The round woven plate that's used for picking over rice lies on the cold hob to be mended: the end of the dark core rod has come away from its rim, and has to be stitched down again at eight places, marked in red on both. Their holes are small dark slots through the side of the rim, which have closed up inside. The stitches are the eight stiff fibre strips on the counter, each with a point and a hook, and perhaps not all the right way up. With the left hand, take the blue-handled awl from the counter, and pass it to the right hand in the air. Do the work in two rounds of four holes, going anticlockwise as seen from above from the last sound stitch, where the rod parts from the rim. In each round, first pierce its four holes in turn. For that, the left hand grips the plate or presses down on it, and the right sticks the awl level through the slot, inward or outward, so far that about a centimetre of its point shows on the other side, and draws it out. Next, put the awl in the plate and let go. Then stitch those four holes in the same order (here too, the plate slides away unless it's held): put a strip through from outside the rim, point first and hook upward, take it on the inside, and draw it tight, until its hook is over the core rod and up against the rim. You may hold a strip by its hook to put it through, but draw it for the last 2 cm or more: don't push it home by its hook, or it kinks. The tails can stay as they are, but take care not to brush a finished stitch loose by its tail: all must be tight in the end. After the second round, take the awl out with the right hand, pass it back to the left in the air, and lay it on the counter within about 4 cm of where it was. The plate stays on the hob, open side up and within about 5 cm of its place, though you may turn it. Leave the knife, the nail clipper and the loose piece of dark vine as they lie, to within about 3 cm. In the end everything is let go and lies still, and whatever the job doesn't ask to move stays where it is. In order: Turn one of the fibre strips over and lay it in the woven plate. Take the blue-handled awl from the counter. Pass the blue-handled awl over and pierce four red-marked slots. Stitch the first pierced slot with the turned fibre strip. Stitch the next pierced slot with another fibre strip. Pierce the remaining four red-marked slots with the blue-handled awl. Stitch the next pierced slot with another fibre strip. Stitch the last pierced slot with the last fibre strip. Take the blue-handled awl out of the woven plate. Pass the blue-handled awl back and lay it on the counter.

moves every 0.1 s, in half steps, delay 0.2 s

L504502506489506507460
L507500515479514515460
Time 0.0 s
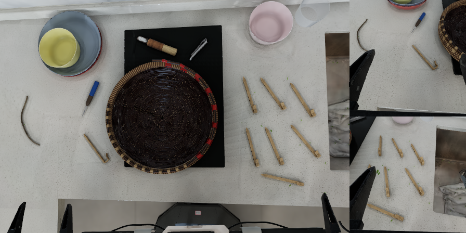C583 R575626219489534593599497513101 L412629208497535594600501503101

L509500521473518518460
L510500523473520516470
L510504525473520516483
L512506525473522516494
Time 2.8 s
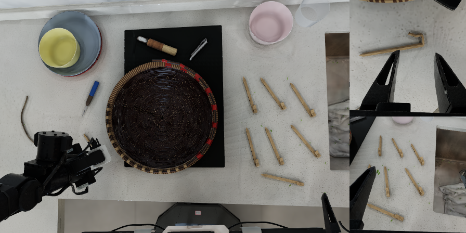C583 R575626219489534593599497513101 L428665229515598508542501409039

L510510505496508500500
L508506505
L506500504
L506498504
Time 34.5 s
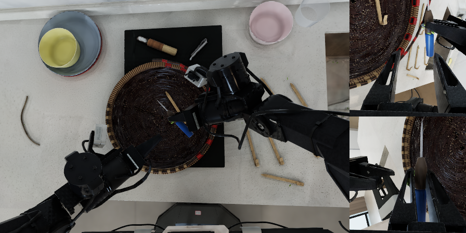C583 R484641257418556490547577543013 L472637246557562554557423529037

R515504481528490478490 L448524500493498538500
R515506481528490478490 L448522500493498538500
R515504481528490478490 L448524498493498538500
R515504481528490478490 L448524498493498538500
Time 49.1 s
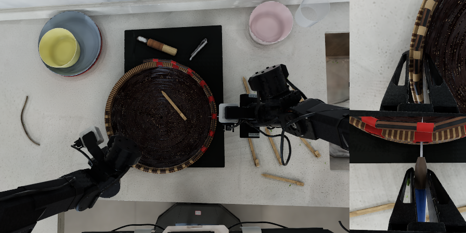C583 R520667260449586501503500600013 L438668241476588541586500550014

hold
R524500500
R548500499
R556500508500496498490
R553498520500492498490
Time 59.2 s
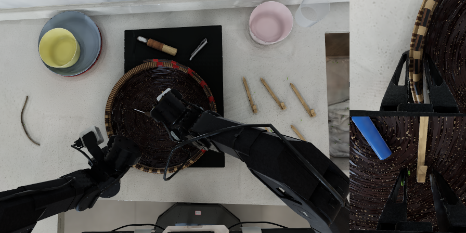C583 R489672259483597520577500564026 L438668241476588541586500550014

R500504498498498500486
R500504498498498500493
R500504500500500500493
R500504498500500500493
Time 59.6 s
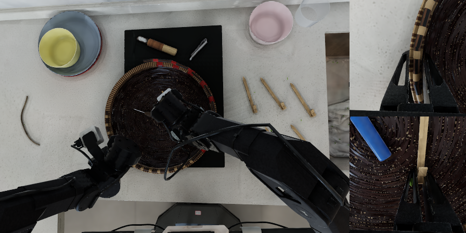C583 R489673259483596520577501563007 L438668241476588541586500550014

R500456498
R500408498
R513394487502498502493
R520398477506494506493
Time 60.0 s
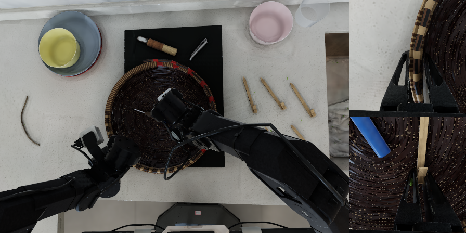C583 R491666258485597518577500564007 L438668241476588541586500550014

R541438457504492502493
R552468447502492502493
R554482444502490502493
R537484464502494502493
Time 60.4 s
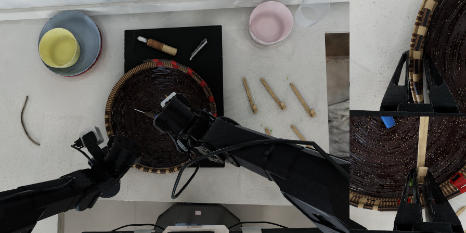C583 R497658251484597518575500567007 L438668241476588541586500550014

R535482464502494504493
R541486457502492504493
R554488444502490502493
R537486462502494504493
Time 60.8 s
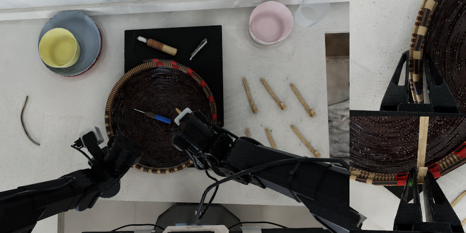C583 R505657243483597517571500570007 L438668241476588541586500550014

R535484464502494504493
R539488457502492504493
R552490443502490502493
R537490462502492502493
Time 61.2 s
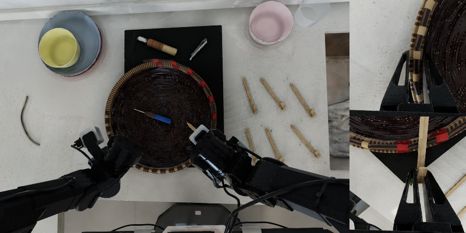C583 R515657233482597516567500574007 L438668241476588541586500550014

R535488464502492504493
R539490457504492504493
R550492445502492502493
R535490462502494502493
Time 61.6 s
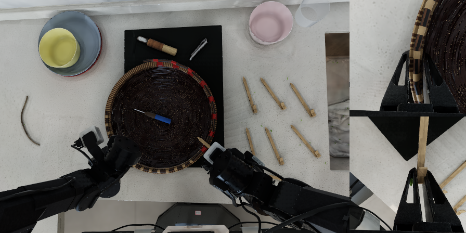C583 R522657225481597515563500578007 L438668241476588541586500550014

R522506477502496504493
R513522485
R517530483500496500493
R513526487
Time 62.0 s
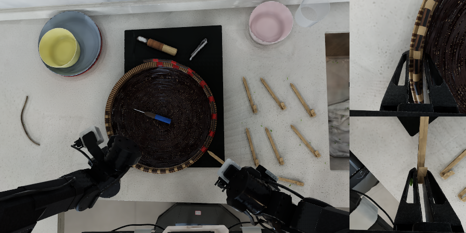C583 R527658220479597515561501580007 L438668241476588541586500550014

R511522489
R507514492
R500510500
R494510506
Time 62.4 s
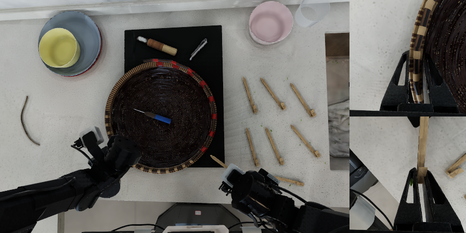C583 R529662217479597515559501580007 L438668241476588541586500550014

R489512507
R489512507
R489512507
R492506505
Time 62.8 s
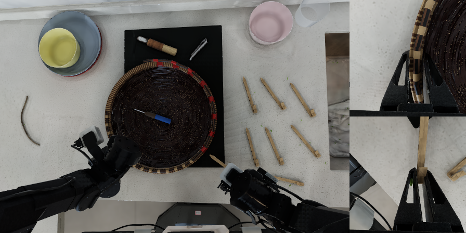C583 R528664218479597514559501581007 L438668241476588541586500550014

R494502504
R496500502
R496498504
R496498502
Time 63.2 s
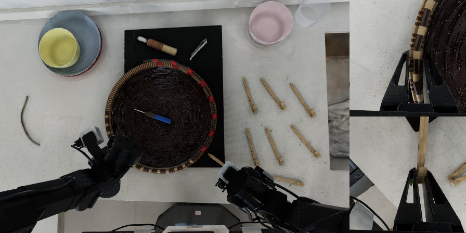C583 R527665219479597514559501581007 L438668241476588541586500550014

R498498502
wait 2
R489500507
R483498513
R479500517
R481502515
R473502520
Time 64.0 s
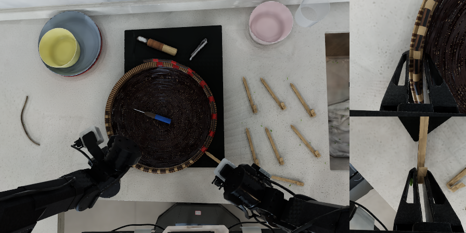C583 R524665221479597515559501580007 L438668241476588541586500550014

R464502526
R456500531
R449500535
R454504533
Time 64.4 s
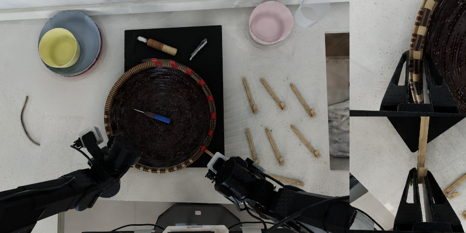C583 R519665225479597515560500580007 L438668242476588541586500551014

R454502533
R468502522
R481502511
R494502502500498500516
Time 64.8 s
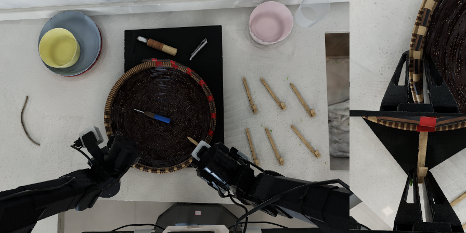C583 R511665231479597515560500580007 L438668242476588541586500551014

R498502500500498500516
R500502500500500500512
hold
hold
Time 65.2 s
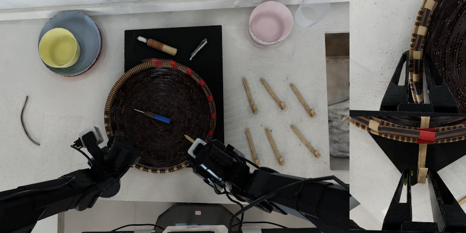C583 R510665231479597515559500581021 L438668242476588541586500551014

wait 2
R492466505
R481432513
R460440529
R451466537504500506500
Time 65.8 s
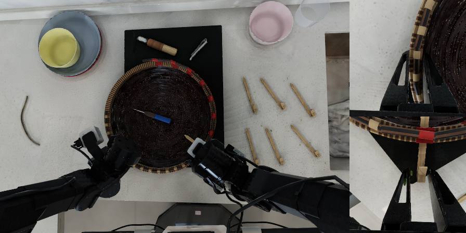C583 R510661232481597513559500581021 L438668241476588541586500551014

R460494531
R470506522
R479506515
R485512509
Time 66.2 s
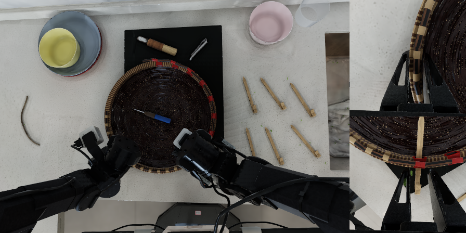C583 R501656238477596516559501581021 L438668241476588541586500551014

R492516505
R494518506
R494518506
R494516506
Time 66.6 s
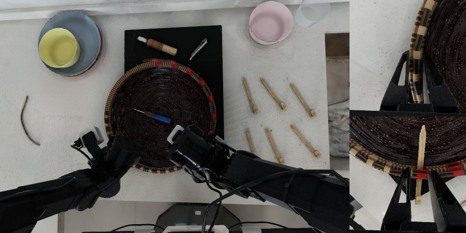C583 R499658239478596515559501581021 L438668241476588541586500551014

R494516506
R494514506
R496508504
R498504502
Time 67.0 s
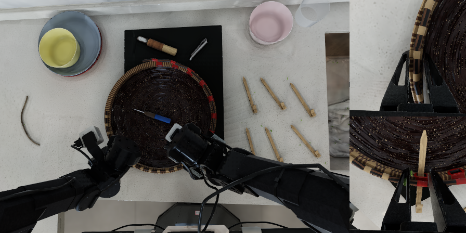C583 R498661240478596515559501581021 L438668241476588541586500551014

hold
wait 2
R500520504
R502542506
R506540502
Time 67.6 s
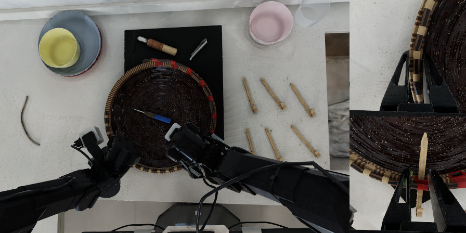C583 R497663241477596516559501581021 L438668241476588541586500551014

R508528497
R504510496498500498478
R502504498500500498478
R502500498500500498490
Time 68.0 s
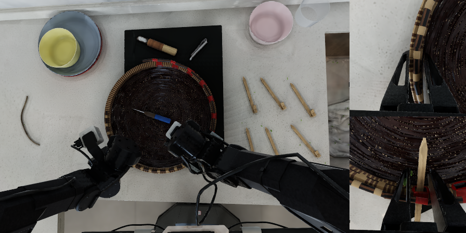C583 R497667241478596515559501581009 L438668241476588541586500551014

R502500498500500500494
R502502498500500500494
R502500498500500500494
R492500505
R483500513
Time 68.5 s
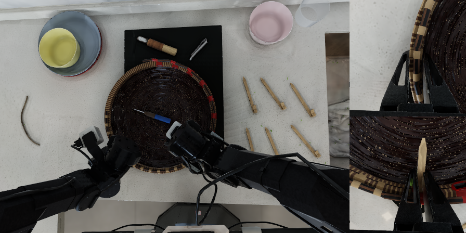C583 R497667241478596515559501581007 L438668241476588541586500551014

R475500518
R475500518
R475502518
R475502518
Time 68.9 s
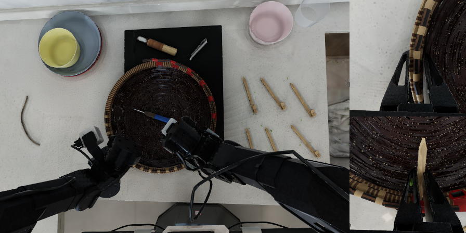C583 R494667244478596515559501581007 L438668241476588541586500551014

R475502518
R475500518
R479500515
R481500515
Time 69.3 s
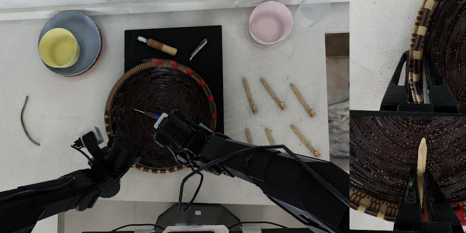C583 R490667246480597515559500581007 L438668241476588541586500551014

R485498511
R485498511
R485496513502502504514
R485496511504502504512
